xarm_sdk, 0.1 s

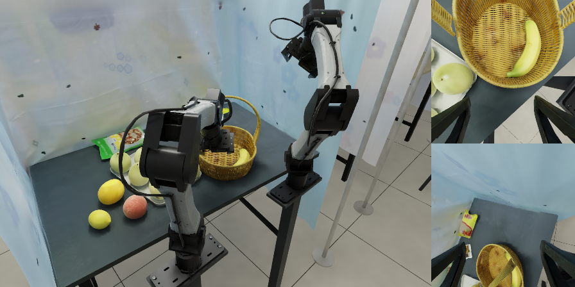R 154 -373 369, 49 -46 -74, -87 -23 -43, 91. L 197 -34 152, 28 -38 -88, -70 -71 8, 79. Camera -384 459 719, 62 -53 -58, -65 -76 -1
right.set_servo_cartesian([153.7, -373.1, 368.6, -149.8, -31.1, -92.0])
right.set_gripper_position(788)
left.set_servo_cartesian([196.6, -33.7, 151.8, 174.6, -27.6, -42.2])
left.set_gripper_position(688)

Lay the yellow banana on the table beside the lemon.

right.set_servo_cartesian([153.7, -373.2, 368.7, -149.7, -31.1, -92.0])
right.set_gripper_position(794)
left.set_servo_cartesian([179.2, -118.4, 137.5, 164.1, -32.5, -43.7])
